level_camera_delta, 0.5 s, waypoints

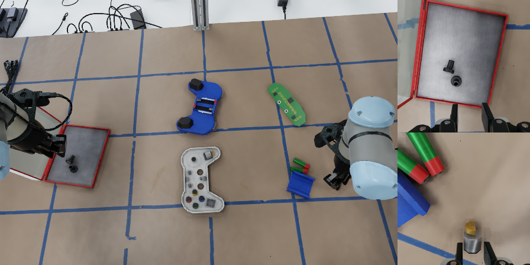R 360 796 194, 13 97 -22, 86 0 51, 26. L -425 671 256, 0 100 0, 100 0 4, 30. Camera 823, -5 91 42, 100 6 0

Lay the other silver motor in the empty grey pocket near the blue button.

R500506499500500500499 L500500500
